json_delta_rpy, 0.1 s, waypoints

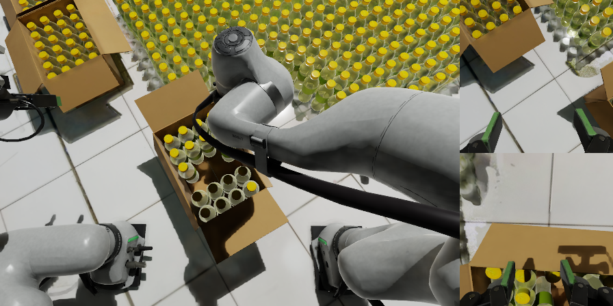R 377 -36 236, 3 -1 -100, -81 -58 -2, 60. L 349 446 403, 48 1 -88, 1 -100 0, 91. Camera 59 -45 929, 28 4 -96, 1 -100 -4

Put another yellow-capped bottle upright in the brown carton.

{"right": {"position": {"x": 36.3, "y": -25.4, "z": -2.9}, "rotation": {"roll": 0.4, "pitch": 1.5, "yaw": 5.5}, "grip": 0.67}}
